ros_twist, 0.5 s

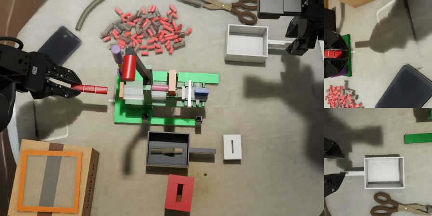R 454 -357 106, 2 4 -100, 96 -27 1, 30. L 450 141 88, -12 -50 -86, 96 -29 4, 16. Camera 176 -3 1005, 20 -4 -98, -20 -98 0

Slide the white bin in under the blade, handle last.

right_twist: {linear: {x: 0.014, y: -0.017, z: -0.035}, angular: {x: 0.02, y: -0.01, z: -0.02}}
right_gripper: {position: 0.030}
left_twist: {linear: {x: -0.004, y: -0.019, z: -0.006}, angular: {x: 0.00, y: 0.04, z: 0.06}}
left_gripper: {position: 0.014}
